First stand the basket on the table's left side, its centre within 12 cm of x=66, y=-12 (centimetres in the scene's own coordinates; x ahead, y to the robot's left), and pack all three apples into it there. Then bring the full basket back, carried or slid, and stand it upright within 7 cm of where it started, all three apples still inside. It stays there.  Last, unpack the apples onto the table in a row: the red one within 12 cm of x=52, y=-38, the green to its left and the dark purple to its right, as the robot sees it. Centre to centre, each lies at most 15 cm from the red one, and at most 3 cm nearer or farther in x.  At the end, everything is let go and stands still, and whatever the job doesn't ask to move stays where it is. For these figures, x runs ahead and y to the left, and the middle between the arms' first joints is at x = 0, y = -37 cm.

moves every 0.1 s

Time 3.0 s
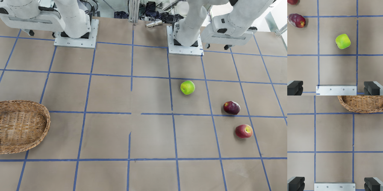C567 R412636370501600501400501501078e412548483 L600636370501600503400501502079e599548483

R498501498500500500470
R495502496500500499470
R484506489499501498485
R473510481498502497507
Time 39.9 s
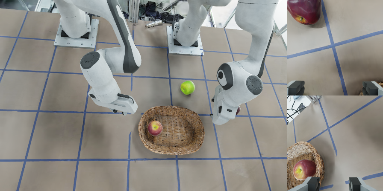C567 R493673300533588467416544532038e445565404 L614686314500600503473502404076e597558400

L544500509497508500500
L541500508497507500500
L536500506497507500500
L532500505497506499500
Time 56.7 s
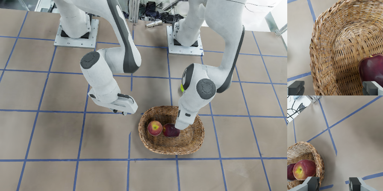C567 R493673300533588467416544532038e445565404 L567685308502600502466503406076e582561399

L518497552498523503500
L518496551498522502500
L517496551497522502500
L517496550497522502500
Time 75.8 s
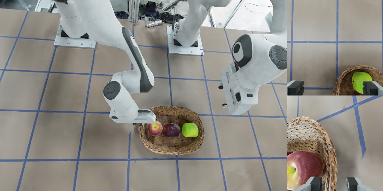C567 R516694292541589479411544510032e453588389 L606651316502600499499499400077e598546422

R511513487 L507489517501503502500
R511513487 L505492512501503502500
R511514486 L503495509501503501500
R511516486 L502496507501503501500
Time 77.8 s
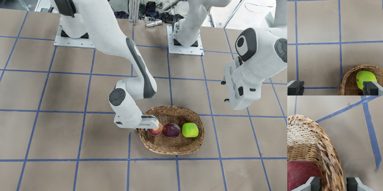C567 R520701287541588476411545510032e456598386 L607649319501600500496500400077e600544426

R498500502
R498500502
R499500502
R499500502
R499500502
R499500502
R499500502
R498500502
R498500502
R499499502
R499499502
R499498501
R499498501
R499498501500500500469
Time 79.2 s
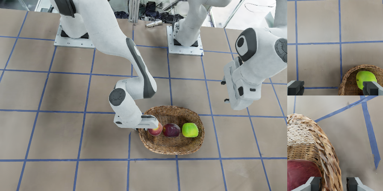C567 R520701288541588477411544510024e456598387 L607649319500600500496500400077e600544426

R499498501500500500469
R499498501500500500484
R500497500500500500491
R500497500500500500491
R500497500500500500491
R497495500
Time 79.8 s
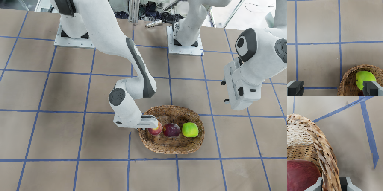C567 R520701288541588477411544511010e456597387 L607649319501600500496500400077e600545426

R494493500
R485490499
R477489499
R465490499
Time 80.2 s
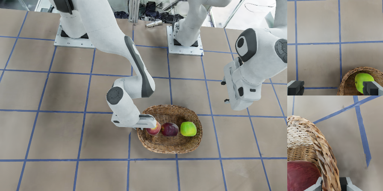C567 R516700288540589476411543512010e454594387 L607649319501600500496500400077e600545426

R456493499
R451495500
R450496502
R451496503
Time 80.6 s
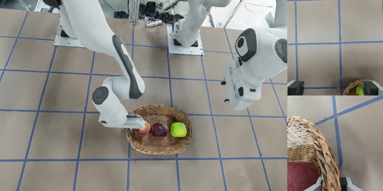C567 R501699287539589476410542512010e447589385 L607649319501600500496500400077e600545426

R452496504500498497491
R453497504500498498491
R453497504499498497491
R453497503499499497491
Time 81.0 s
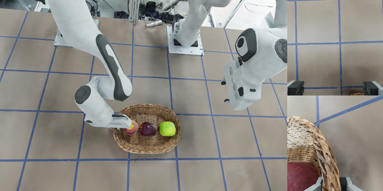C567 R486699288539589477410542511010e439584384 L607649319501600500496500400077e600545426

R453497503
R454497502
R454496501
R454496501
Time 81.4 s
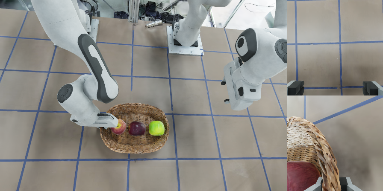C567 R471699288539589477410542511010e431581383 L607649319501600500496500400077e600545426

R454497501
R454497501500499497491
R455497501500499497491
R455497501500498497491
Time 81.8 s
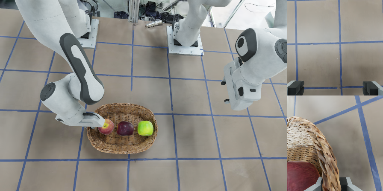C567 R456699288537590476409541512010e424578383 L607649319501600500496500400077e600545426

R455497501500498496491
R455497501500498496491
R455497501500498496491
R455497501500498495491
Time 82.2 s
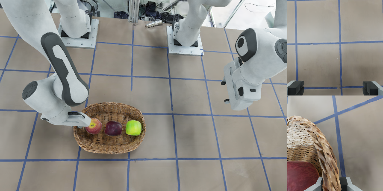C567 R441699289537590476409540512010e417576384 L607649319501600500496500400077e600545426

R456497500500498495491
R456497500500498495491
R456497499500498496491
R456497499500498496491
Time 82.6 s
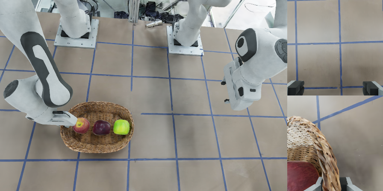C567 R427699289537590476410541512010e410575385 L607649319501600500496500400077e600545426

R455497499500498496491
R454497498500498496491
R453497498500498496491
R453497497499497497491
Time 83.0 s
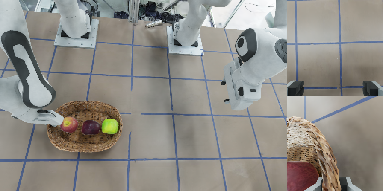C567 R412699291538589476410542513010e404575385 L607649319501600500496500400077e600545426

R453497496499497497491
R454497494499497497491
R453497492499497497491
R452498491499497497491
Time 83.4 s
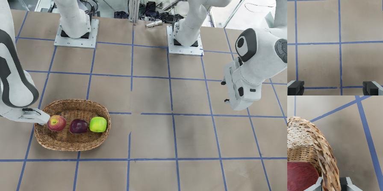C567 R398698292537590476410541513010e398575387 L607649319501600500496500400077e600545426

R452498490499497496491
R452499489499497496491
R452500488499497496491
R452501486498497496491
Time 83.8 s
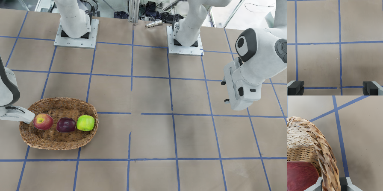C567 R383697293537590477410541513010e393575388 L607649319501600500496500400077e600545426

R453503485498497496491
R453504485498497496491
R452505485498497496491
R451505484498497496491
